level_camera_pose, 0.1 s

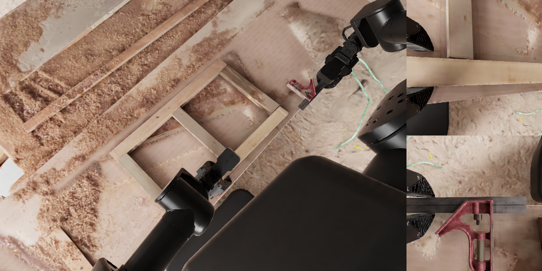R 447 898 523, 0 100 0, -72 0 69, 23. L 54 922 189, 28 88 38, 72 7 -69, 51. Camera 940, 0 94 33, 100 0 0
R612725381500600500428500569023 L514730297528588538572507431051

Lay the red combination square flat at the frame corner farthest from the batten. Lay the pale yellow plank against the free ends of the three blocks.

R609726378500600500428500569000 L514730297528588538572507431050
